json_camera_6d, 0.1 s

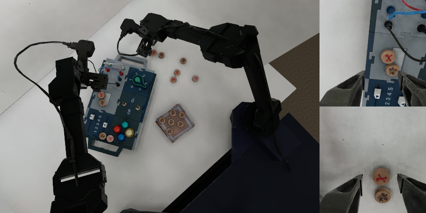R -38 -243 918, -2 14 99, 41 -90 14, 42. L -239 -65 762, 0 18 98, 99 16 -3, 41. Camera 904, 0 -17 -99
{"right": {"position": [-0.038, -0.243, 0.918], "rotation": [-0.913, -0.407, 0.044, 0.409, -0.902, 0.138], "gripper": 0.042}, "left": {"position": [-0.239, -0.065, 0.762], "rotation": [0.160, -0.971, 0.179, 0.987, 0.157, -0.033], "gripper": 0.041}}

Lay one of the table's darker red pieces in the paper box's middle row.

{"right": {"position": [-0.028, -0.237, 0.939], "rotation": [-0.909, -0.410, 0.079, 0.417, -0.896, 0.149], "gripper": 0.041}, "left": {"position": [-0.239, -0.065, 0.762], "rotation": [0.160, -0.971, 0.178, 0.987, 0.157, -0.032], "gripper": 0.041}}
